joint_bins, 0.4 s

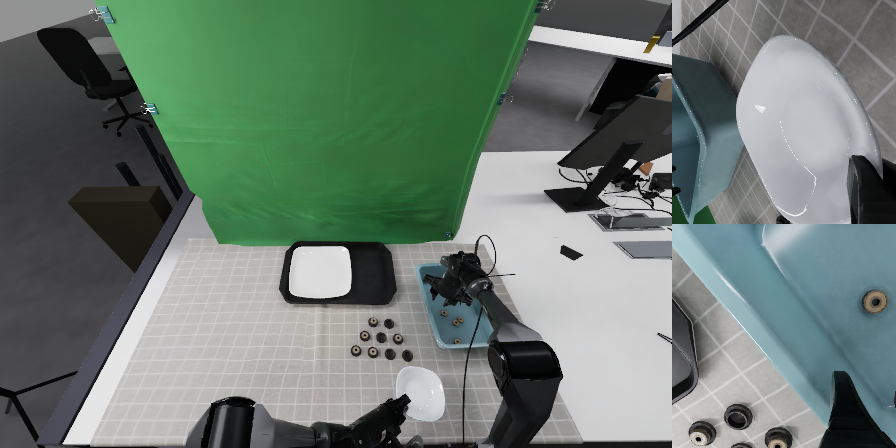R joints 1 106 -86 0 68 37, 390 -286 122, 10 -1 -99, -57 -82 -5, 29. L joints -88 101 -50 95 22 -26, 106 -123 83, 40 -63 -66, -37 55 -75, 3. Camera -48 33 923, 69 1 -72, 0 -100 -2

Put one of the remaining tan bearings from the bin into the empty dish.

115 149 124 129 128 130 71 128 128 128 128 128 128 0
